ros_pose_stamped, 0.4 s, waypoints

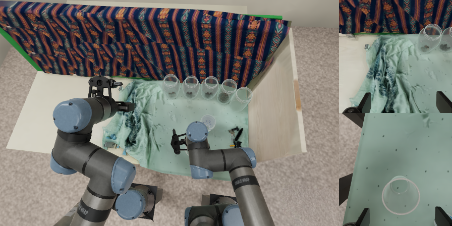R 284 -24 148, -1 0 -100, 97 26 -1, 88. L 371 283 433, 47 1 -88, 1 -100 0, 87. Camera 112 12 1097, 34 10 -93, 12 -99 -6
right_pose: {position: {x: 0.2841, y: -0.0236, z: 0.1478}, orientation: {x: -0.608, y: -0.794, z: 0.002, w: 0.004}}
right_gripper: {position: 0.0876}
left_pose: {position: {x: 0.3713, y: 0.2830, z: 0.4332}, orientation: {x: -0.970, y: -0.006, z: -0.244, w: 0.004}}
left_gripper: {position: 0.0874}

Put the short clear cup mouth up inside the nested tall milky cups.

right_pose: {position: {x: 0.2848, y: -0.0232, z: 0.1474}, orientation: {x: -0.608, y: -0.794, z: 0.002, w: 0.002}}
right_gripper: {position: 0.0833}
left_gripper: {position: 0.0876}
